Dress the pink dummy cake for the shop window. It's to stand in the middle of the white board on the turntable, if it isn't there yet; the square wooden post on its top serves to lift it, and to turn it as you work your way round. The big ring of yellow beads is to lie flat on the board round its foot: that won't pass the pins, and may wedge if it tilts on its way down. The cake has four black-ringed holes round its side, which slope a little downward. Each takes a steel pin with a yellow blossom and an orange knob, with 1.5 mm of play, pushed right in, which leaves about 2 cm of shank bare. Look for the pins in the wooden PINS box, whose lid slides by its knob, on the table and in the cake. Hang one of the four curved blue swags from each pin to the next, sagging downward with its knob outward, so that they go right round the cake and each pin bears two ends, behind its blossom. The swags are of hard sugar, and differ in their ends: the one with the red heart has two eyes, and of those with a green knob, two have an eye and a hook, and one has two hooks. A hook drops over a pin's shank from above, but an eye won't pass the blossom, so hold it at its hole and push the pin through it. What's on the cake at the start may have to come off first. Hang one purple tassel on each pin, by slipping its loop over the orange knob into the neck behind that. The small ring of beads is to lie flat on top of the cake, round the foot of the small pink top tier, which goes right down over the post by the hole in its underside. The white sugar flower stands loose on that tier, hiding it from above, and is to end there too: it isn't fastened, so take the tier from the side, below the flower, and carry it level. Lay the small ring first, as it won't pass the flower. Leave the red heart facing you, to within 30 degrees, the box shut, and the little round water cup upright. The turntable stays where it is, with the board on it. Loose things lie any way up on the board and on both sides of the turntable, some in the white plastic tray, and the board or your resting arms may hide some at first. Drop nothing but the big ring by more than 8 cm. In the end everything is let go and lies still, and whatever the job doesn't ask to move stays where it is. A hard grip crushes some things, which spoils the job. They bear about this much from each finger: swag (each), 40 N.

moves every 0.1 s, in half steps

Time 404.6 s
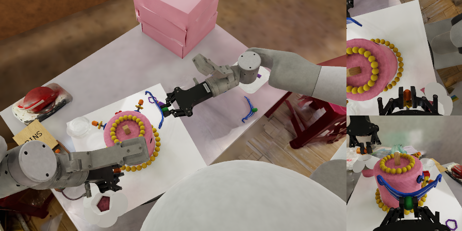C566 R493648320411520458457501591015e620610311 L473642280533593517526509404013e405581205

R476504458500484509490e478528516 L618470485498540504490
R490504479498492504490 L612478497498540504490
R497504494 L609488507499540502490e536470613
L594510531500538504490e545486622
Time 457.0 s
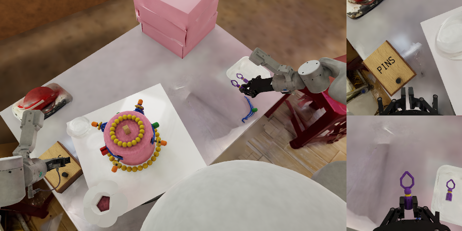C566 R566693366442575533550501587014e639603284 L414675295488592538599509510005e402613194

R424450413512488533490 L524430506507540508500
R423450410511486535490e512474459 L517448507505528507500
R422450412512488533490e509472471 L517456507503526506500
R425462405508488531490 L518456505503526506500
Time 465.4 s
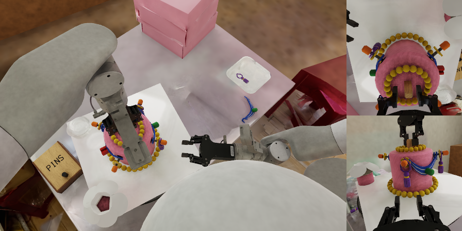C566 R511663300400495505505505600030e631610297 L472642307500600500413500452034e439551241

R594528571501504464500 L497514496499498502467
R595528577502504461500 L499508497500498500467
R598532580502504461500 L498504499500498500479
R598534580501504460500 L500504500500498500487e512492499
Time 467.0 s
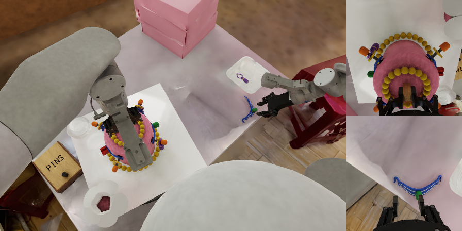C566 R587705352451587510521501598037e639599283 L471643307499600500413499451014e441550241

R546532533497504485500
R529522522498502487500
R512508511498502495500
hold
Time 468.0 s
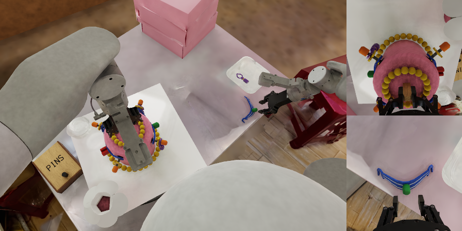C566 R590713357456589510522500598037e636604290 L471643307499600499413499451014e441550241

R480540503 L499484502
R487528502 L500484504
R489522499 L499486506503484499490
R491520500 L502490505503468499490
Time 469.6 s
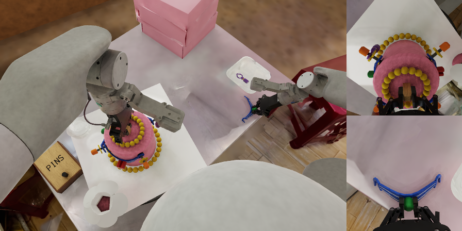C566 R586721358455589509521500598015e633608295 L471641306500600498479498402014e444547239

L498494504502464501490e482508500
L503494504504464497490
L504492505503464499490
L500492504503464499490
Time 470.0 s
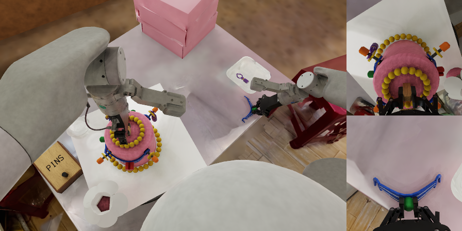C566 R586721358455589509521500598015e633608295 L472641306501600498506498400014e442548239

L496492507502464501490e492504498
L495492504502462501490e487506500
L502492505504462497490
L502492505503464499490
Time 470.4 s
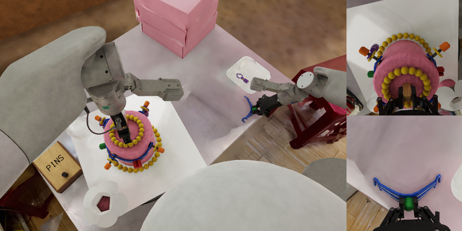C566 R586721358455589509521500598015e633608295 L471641306500600499530499405014e441549239

L500494504502464501490
L502498505503480499490
L502500505e490506502
L503504504
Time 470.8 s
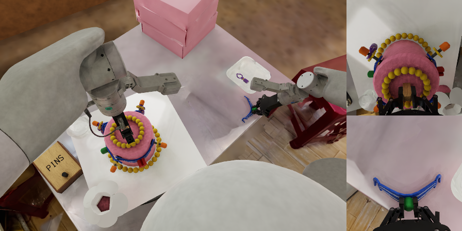C566 R586721358455589509521500598015e633608295 L472642306500600499545499411014e440550240

L500506504
L500502504
L500500504502500501519
L498500504502500501519
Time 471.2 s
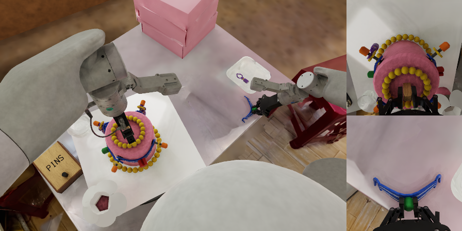C566 R586721358455589509521500598015e633608295 L472643306501600499545499411022e440550240

L496500503502500501516
hold
hold
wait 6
R500480500 L500482500
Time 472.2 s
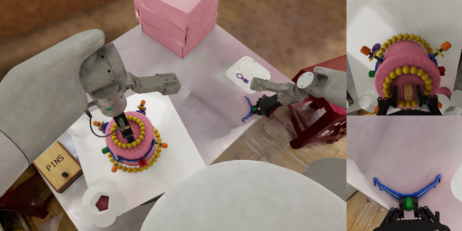C566 R586721358456589509521501598015e634607295 L472642306500600500545499411032e440550239

R500458500 L500464500
R488428505 L496448500503500499500
R477412506503498504490 L491444495504500497500
R445400496502494510490 L458466469518498482500
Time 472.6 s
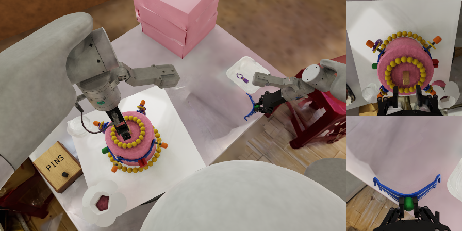C566 R583708356455589507520503598015e636603290 L469633305503600503544502410032e437549231

R422394489500492513490 L427492442531496471500
R409390484500492513490 L413506421535494464500e338612321
R409390484500492513490 L415510420535496462500e359664312
R406392481500488518490 L424520420536494458539
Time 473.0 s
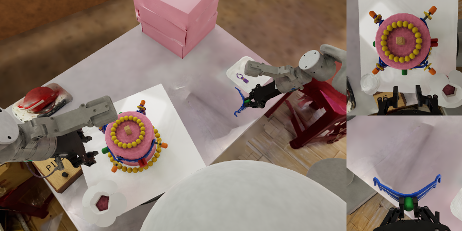C566 R568691351449586502515507599015e638601286 L453633293523594525547512413032e412567202

R406394481501486521490 L428530422536494460539
R406398478501484523490 L436542424535492462527
R403400474501482528490 L443552428535490459509e558734368
R400404471503480533490 L449564433535490459500
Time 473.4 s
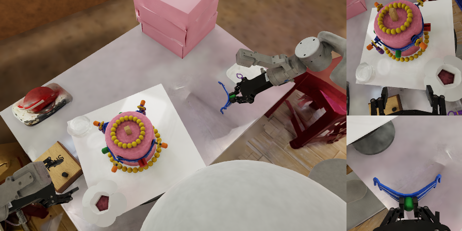C566 R547669344434574493501510599015e638602286 L437643275546572552556522420070e415616167

R398404470504476536490 L441580427528486463500
R398414463501476537490 L445584428529488461500e603562423
R395422459500476538490 L445584428529488461500e580516438
R394442452500476538490 L457582430522488462500
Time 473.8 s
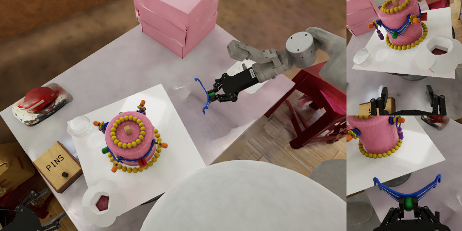C566 R526653336418554481482508598015e635604292 L426659261558543569567524430070e433630152

R392458444499476538490 L479574440520492461500
R391478432497476537490 L525552461512500459500e500478491
R389488427495476536490 L561536478506506458500e488476496
R400496428492478532490 L583518491503512463500
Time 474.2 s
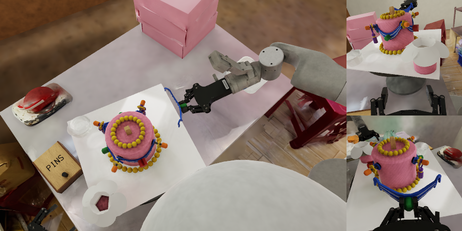C566 R507649325411533468468504595015e629608301 L431666255566520573572513432070e434628150

R409496437494480529490e453560548 L590508500500512466500
R435498455496486521490e464556531 L576506497498514474500e397376564
R458500467494490515490 L564520490491514482500e435436556
R480500487498496508490 L528510494496506491500
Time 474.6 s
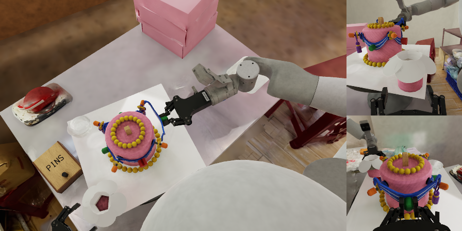C566 R493650315411518458457501590015e622617308 L445667256572506569569501427070e419609159

R492494498 L511504497
R498492504
R498492504
R498492504
R498492504
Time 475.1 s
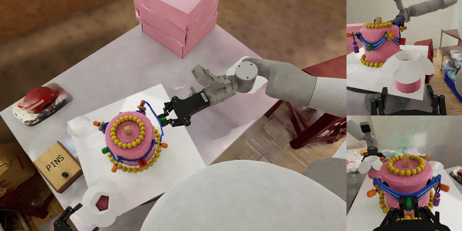C566 R492650315411517458457501590015e621618308 L446667255574505568568500426070e418609160

R499494502
R499494502
hold
hold
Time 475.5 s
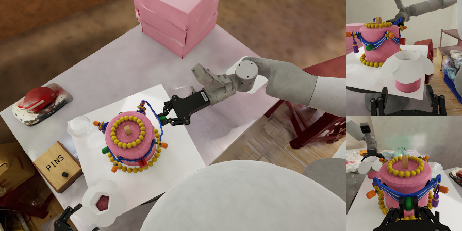C566 R492649315411517458457500590015e621618308 L446667255574505568568500426070e418609160

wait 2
R488504496501498498490 L516500513
R480510492 L535502525
R483506493 L527498517
R491510495 L525500513
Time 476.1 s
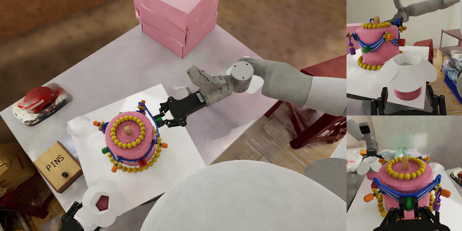C566 R489650314411518457456500590015e619619310 L451668259573505568568500427070e416608163

R492516498501498498490 L527500518e483484525
R493516496 L528500515e483484525
R497518496 L523502512
R499520497 L517500511
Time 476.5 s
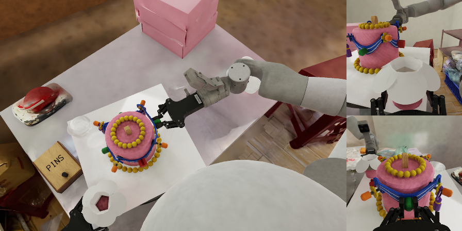C566 R488652314412518456455499589015e618620311 L455668262573505568568500427070e413606167

R501518498 L512498508
R500514500 L510500507
R498516499 L510500507
R499516497 L510500507
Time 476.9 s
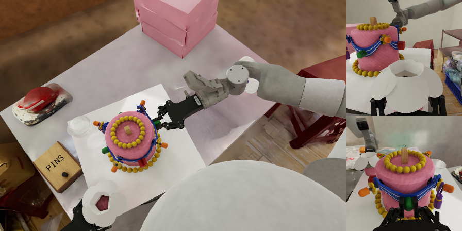C566 R488655314412518456455499589015e617621311 L457668264573505568568500426070e412606168

R499516497 L505500503499500502475e494492511
R500516500 L503500499499500502475
R500514500 L504502497500500500483
R500510500499500497519 L503502499500500500486
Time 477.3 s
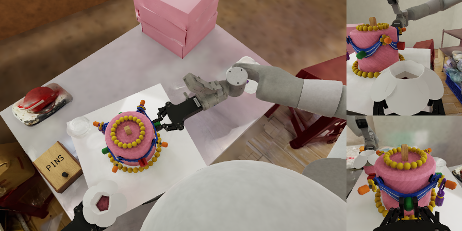C566 R488656314412518456455499589015e617622311 L457668264573505568568500427060e412605169

R501506498498500499519 L500502500500500500486
R501504498500500500515 L500502500500500500486
R501504498
R501504498
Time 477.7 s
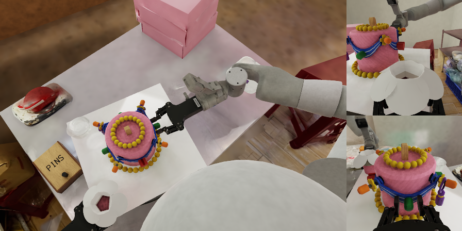C566 R488657313412518456455500589033e617622311 L458668264573505568568500427060e412605168

hold
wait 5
R520496510 L498472499
R539492520 L497442501
R528494519 L495446504
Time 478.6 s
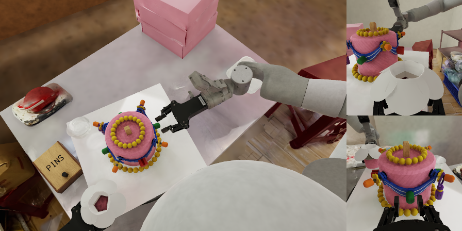C566 R492656315412519456455500589033e619620310 L458662263574506567568499426060e415604164

R528494519 L489446503
R539488520 L481434501
R529492522 L485448503
R510496512 L484450510504496502490
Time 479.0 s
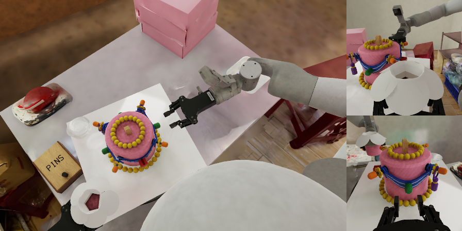C566 R498655318412519456455500589033e622618308 L455654264573506568568499427060e419603158

R501496503 L479438514
R501496503 L491432529e508488493
R499496502 L509438543e495490506
L515464528
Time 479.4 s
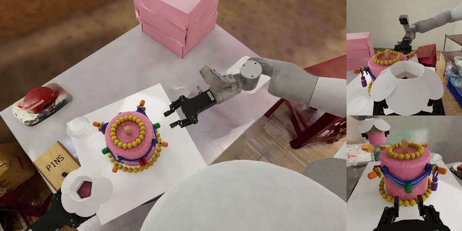C566 R498655318412519456455500589033e622618308 L454642270572507569569499428060e421601157

L518466530
L523456543
L521460533
L520460535
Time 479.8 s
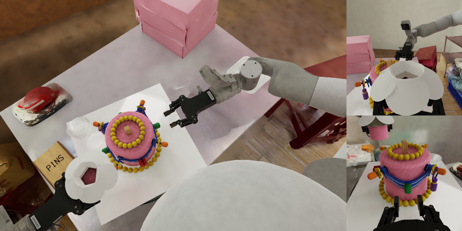C566 R498655318412519456455500589033e622618308 L457636277572507569569499428060e419602159

L523452546
L521458533
L521460533
L523456546503498499490
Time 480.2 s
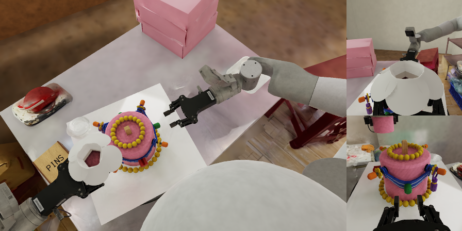C566 R498655318412519456455500589033e622618308 L460630284572507569570499428060e416603163

L524464533
L525474533
L530476551
L537486555
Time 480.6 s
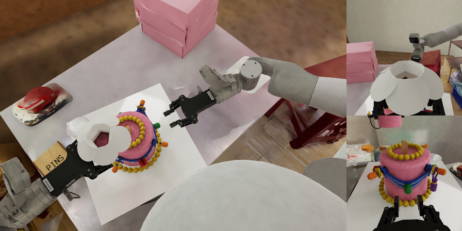C566 R498655318412519456455500589033e622618308 L465625295571506570570499429060e410605171

L533498549
L527502539
L523504530
L518504523
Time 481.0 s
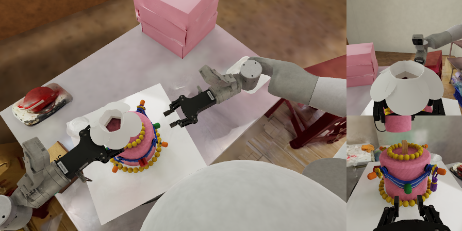C566 R498655318412519456455500589033e622618308 L470626302571506570570500428060e406606181

L515504519
L512502515
L510500512
L508500511
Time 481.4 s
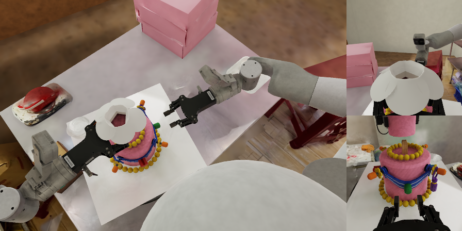C566 R498655318412519456455500589033e622618308 L472628306572506570570500428060e404606185

L508500511
L510500512
L509498509
L504496505
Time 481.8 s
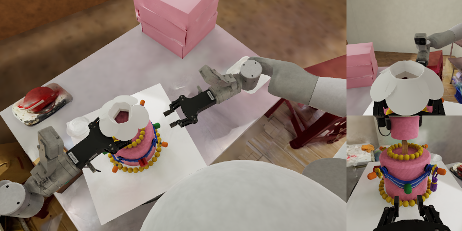C566 R498655318412519456455500589033e622618308 L473628308572506570570500428060e403606188

L502496501
L503494499
L503494499
L503494499
L503496499
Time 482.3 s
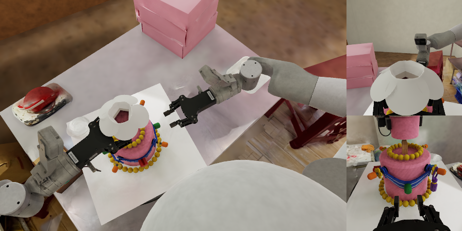C566 R498655318412519456455500589033e622618308 L473628308572506570570500428060e403606188

hold
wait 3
R523516521496510491500 L496502498
R547530540493518483500 L495508497
R574546561491526473500 L493512496
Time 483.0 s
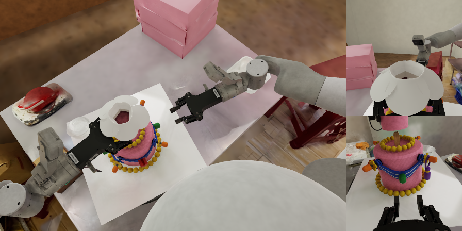C566 R504659324411525463463506593033e625615305 L474628307572505569569500428060e403607188

R587554572490532468500 L491516495501500498490
R593556577491534466500 L493516496
R592556575490532468500 L494518499
R592556575490532468495 L498518499
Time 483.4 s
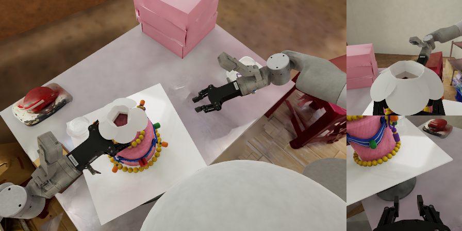C566 R522670339412544481488520597032e631610298 L473631307572504569569500428060e403607188

R592556575490534468495 L500518500
R591554577490534468500 L500524500
R592554575490532468500 L497528501
R590552574492532469500 L498530499
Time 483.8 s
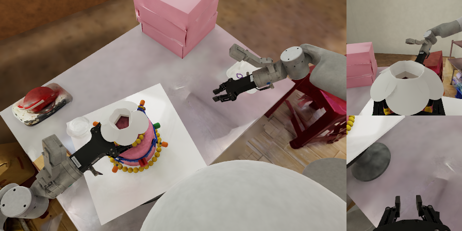C566 R540681355422563496517527595029e633608296 L473635307572504569569500428060e403608189

R589552576492532469500 L498530499
R589552576490532468500 L498526499
R586550576490532468500 L498522499
R585548576492530469500 L498514499499500502514
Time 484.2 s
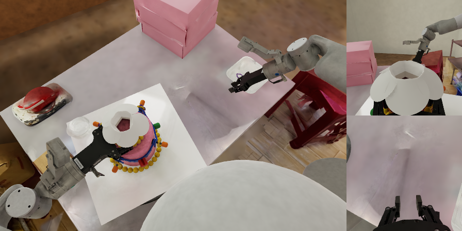C566 R560693370440580507545526585029e631609299 L473638307572504569569500428061e403609191

R585548576492530469500 L498508499499500502511
R585550576492532469500 L498506499497500501509
R583550575492532469500e464542535 L498506499
R574546566491526473500e461544536 L498504499
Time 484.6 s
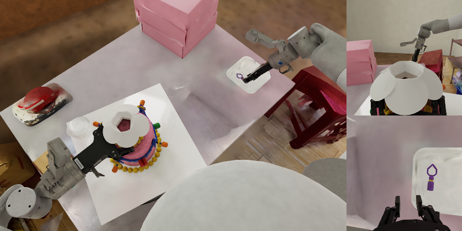C566 R578702386463592513569517571029e625615305 L473639307572504569569500428070e403609191

R562550550490524477500
R544534536493518483500
R524518528497512489500
R513510514498506495500
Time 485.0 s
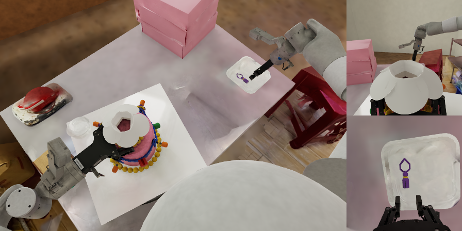C566 R587708393475596512578512561029e618619310 L473639307572505569569500428070e403609190

R500504504
hold
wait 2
R492526503499498502500 L488500489
R481552506499498506500 L474498475
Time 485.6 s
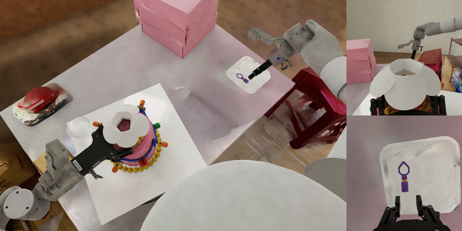C566 R586711394474596512578513561029e616621312 L471639305573505569569500427070e404608188

R478558502 L458496464
R482548500 L452496457
R488534501 L448498457498496499500
R493528501 L448500457496494500500
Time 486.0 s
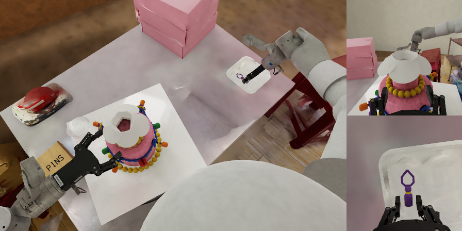C566 R582720395472595512577515562029e612625314 L462639296572506569569499428070e407606177

R498516499500500500477 L444508455480486499500
R499508497500500500477 L442514456466478496500
R503502499500500500486 L442512456460476495500
R503502499500500500492 L442516456457474496500
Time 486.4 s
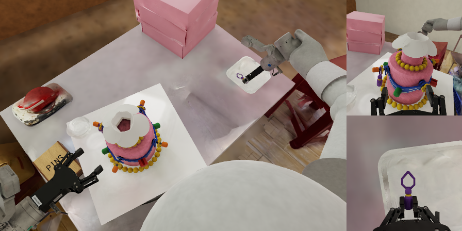C566 R582721395472595512577515562014e611626314 L449643286561523576579478443070e416603163

R503502499500500500492 L442516456457474496500
R503502499500500500492 L442516456457474496500e543472457
L444524455457474496500e535470467
L450540449453474496500
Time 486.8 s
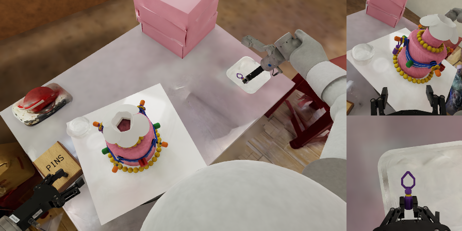C566 R582721395472595512577515562014e611626314 L437649277548547574586459470070e424598154

L457554444454476494460
L462564439455478492460
L468580436453476491470
L474590433453476491488
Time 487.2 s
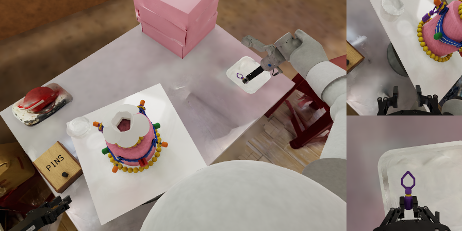C566 R582721395472595512577515562014e611626314 L430661266540566564587450497032e427596151

L486594427453476491500
L493598427452476493500
L506598424453476496500e491476513
L516596425454476497500e485476519
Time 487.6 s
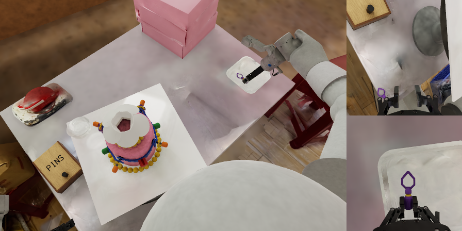C566 R582721395472595512577515562014e611626314 L428684248532585542580452536029e426593153

L526596423454474498500
L531596424453474500500
L533586432459478501500
L530576441464482499500
